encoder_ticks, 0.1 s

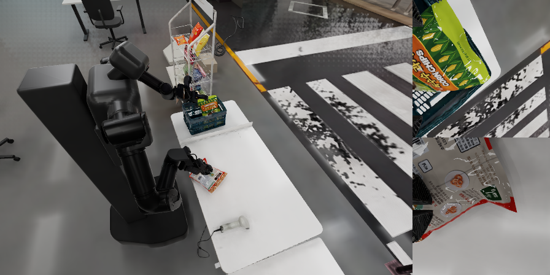R joints -7 -39 67 -113 52 59 29, 337 -143 76, 57 7 -82, 81 11 58, 6. L joints -9 63 -46 -113 108 -30 46, 480 366 208, 72 19 -67, 62 -61 49, 95. Camera 103 -732 1139, 22 61 -76, 94 -34 0
1969,1607,2812,765,2636,2717,2378,6,1944,2769,1526,762,3282,1705,2569,95

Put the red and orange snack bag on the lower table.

1959,1613,2808,780,2624,2706,2379,6,1944,2769,1526,762,3282,1705,2569,95
